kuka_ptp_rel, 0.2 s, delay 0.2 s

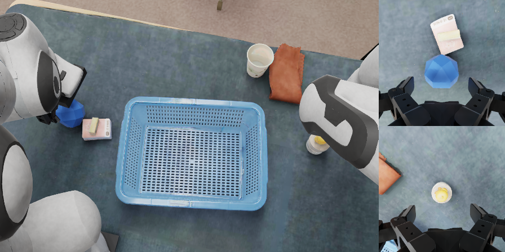R joints -1 -11 -2 -154 -1 143 -8, 404 -272 151, 0 0 -100, -64 -77 0, 85. L joints 38 -12 -19 -165 -8 154 77, 330 374 100, 0 0 -100, -99 11 0, 85. Camera 28 -19 989, 33 8 -94, 23 -97 0

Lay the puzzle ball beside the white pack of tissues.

R: GRIP(84.8)
L: PTP_REL {A1 -0.19, A2 -0.80, A3 0.10, A4 0.16, A5 -0.10, A6 -0.96, A7 0.00}
L: GRIP(85.0)
